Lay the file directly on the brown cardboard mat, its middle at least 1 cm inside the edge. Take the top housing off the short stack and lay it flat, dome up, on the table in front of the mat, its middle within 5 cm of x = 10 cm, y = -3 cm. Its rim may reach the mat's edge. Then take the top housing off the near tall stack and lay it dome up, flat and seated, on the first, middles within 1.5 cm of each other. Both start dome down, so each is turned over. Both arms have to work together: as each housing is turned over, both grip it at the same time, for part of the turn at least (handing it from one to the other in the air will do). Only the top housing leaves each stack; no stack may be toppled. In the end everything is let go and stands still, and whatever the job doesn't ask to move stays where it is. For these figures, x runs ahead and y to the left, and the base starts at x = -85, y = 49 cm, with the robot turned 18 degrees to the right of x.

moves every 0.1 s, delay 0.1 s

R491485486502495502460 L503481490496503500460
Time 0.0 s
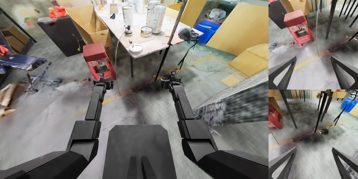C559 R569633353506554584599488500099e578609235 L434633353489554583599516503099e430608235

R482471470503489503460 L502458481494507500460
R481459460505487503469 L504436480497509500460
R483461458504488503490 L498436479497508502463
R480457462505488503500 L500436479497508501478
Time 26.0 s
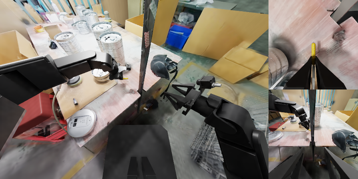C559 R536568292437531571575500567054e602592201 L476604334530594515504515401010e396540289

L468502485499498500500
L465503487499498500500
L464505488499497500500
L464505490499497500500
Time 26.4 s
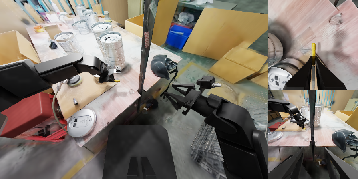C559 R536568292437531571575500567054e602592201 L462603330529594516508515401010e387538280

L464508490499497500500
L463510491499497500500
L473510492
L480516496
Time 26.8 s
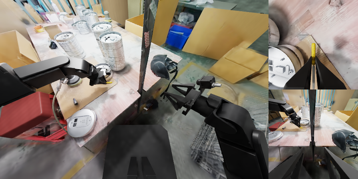C559 R536568292437531571575500567054e602592201 L448604326529594517511515402010e380535271

L486523498500498500500
L488523496498497501500
L492517496497498501500
L497509499499499501514
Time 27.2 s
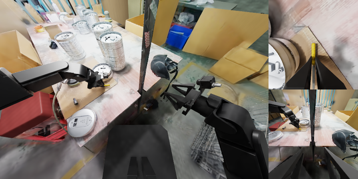C559 R536568292437531571575500567054e602592201 L444610325529594517511515402010e379536269

L498507500499499501514
L499506498499500500510
L500506498
L499507498
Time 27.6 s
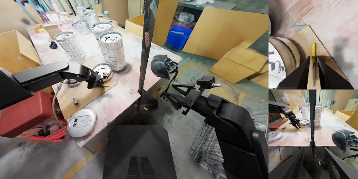C559 R536568292437531571575500567054e602592201 L444610326529594518511515402022e379536269

L499507498
L499506498
L500484501499498500500
L500463504499497499500
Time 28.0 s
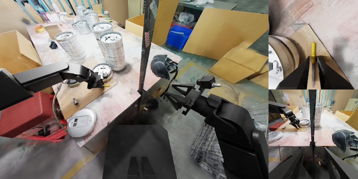C559 R536568292437531571575500567054e602592201 L443611325528595516513513402022e378535268

L496450513501493498500e493486493
L493444521502489497500e493485492
L493456526501487495500
L489463532501485496500
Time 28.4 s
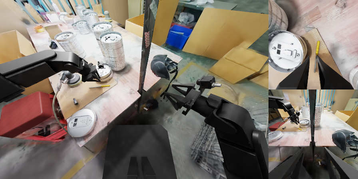C559 R536568292437531571575500567054e602592201 L442595329529594517525510404022e377532267

L485477537500483497500
L486487540500484496500
L490493532499488496500
L495498533499489496500
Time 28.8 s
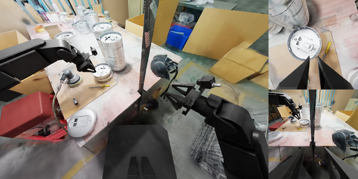C559 R536568292437531571575500567054e602592201 L435588341528593522546507411022e378529269

L493500536500488496500
L492502537499489497500
L496500525499493497500
L499499523500494497500e509508511
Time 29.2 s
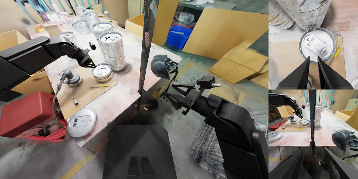C559 R536568292437531571575500567054e602592201 L430589353528593525559504419022e381531274

L498500520500494498500e508508510
L501500521501494497500
L501505514499496498500
L500504511499497499500
